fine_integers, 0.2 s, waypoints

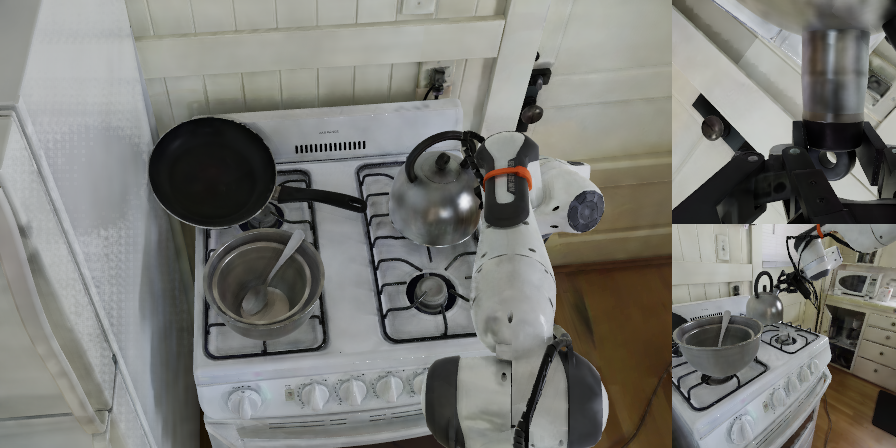R 756 -457 169, 85 -18 -50, 52 48 71, 34. Camera -37 252 1220, 57 -25 -78, -41 -91 0
75608,-45674,16926,11740,17759,4514,3408

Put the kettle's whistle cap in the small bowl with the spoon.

75627,-45658,16940,11738,17757,4519,2
